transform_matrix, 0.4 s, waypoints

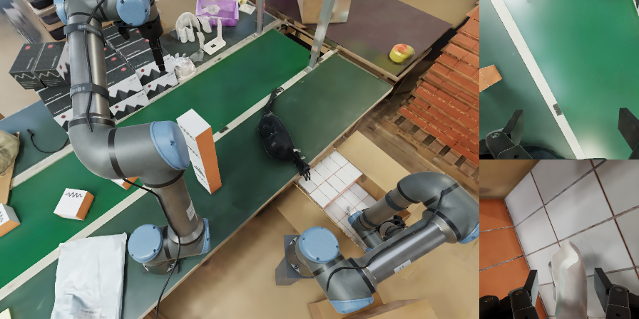R 251 -671 -271, 62 14 -77, -75 -17 -64, 56. L 586 260 446, -3 2 -100, 95 31 -2, 88. Camera -190 -45 1094, 50 2 -87, 1 -100 -2
right matrix: 0.224 -0.750 0.622 0.251 -0.975 -0.172 0.144 -0.671 -0.001 -0.638 -0.770 -0.271; gripper: 0.056
left matrix: -0.305 0.952 -0.028 0.586 0.952 0.306 0.016 0.260 0.024 -0.022 -0.999 0.446; gripper: 0.088

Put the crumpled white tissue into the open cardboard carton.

right matrix: 0.224 -0.744 0.629 0.230 -0.975 -0.173 0.143 -0.676 0.003 -0.645 -0.764 -0.242; gripper: 0.080
left matrix: -0.306 0.951 -0.028 0.586 0.952 0.307 0.014 0.260 0.022 -0.022 -0.999 0.446
